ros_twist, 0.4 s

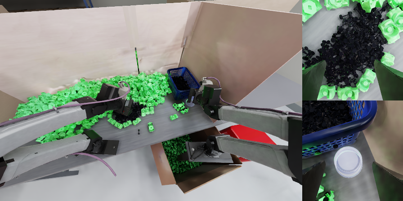R 325 -299 86, 88 -10 -46, -12 -99 0, 83. L 224 188 87, 60 -28 -75, -42 -91 0, 87. Camera -75 -1 569, 61 3 -79, 3 -100 -2

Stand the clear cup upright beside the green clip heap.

right_twist: {linear: {x: 0.021, y: -0.003, z: -0.030}, angular: {x: 0.00, y: 0.00, z: 0.00}}
right_gripper: {position: 0.082}
left_twist: {linear: {x: 0.000, y: 0.000, z: 0.000}, angular: {x: 0.00, y: 0.00, z: 0.00}}
left_gripper: {position: 0.087}
